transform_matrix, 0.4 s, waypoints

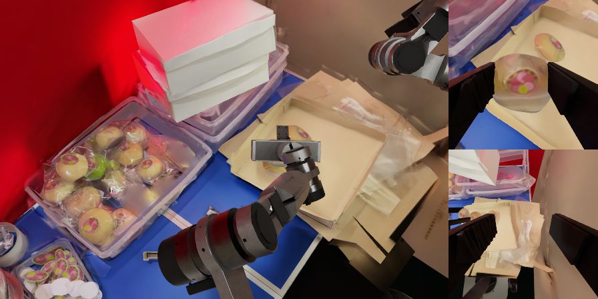R 372 -446 351, 54 -1 -84, -1 -100 1, 72. L 466 -141 111, 38 -50 -78, -79 -62 1, 57. Camera 190 397 902, 38 -46 -80, -77 -64 0
right matrix: 0.839 -0.008 0.544 0.372 -0.003 -1.000 -0.010 -0.446 0.544 0.007 -0.839 0.351; gripper: 0.072
left matrix: 0.485 -0.786 0.382 0.466 -0.608 -0.618 -0.499 -0.141 0.629 0.010 -0.777 0.111; gripper: 0.057

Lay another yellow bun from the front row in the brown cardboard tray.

left matrix: 0.250 -0.948 0.197 0.384 -0.721 -0.318 -0.615 -0.236 0.646 0.012 -0.763 0.102; gripper: 0.052
